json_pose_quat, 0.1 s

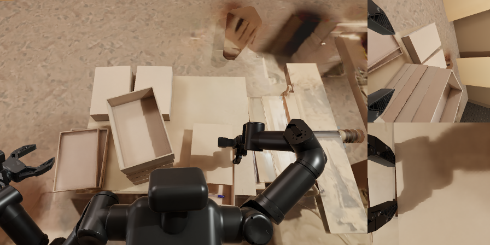R 361 -300 89, 1 3 -100, 100 -9 0, 72. L 264 550 427, 71 -41 -57, -49 -87 2, 103. Camera 1 -33 1341, 40 2 -91, 2 -100 -1
{"right": {"position": [0.361, -0.300, 0.089], "rotation": [0.010, -0.737, -0.676, -0.013], "gripper": 0.072}, "left": {"position": [0.264, 0.550, 0.427], "rotation": [0.125, 0.860, -0.219, 0.444], "gripper": 0.103}}

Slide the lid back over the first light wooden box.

{"right": {"position": [0.360, -0.291, 0.090], "rotation": [0.011, -0.736, -0.677, -0.014], "gripper": 0.073}}
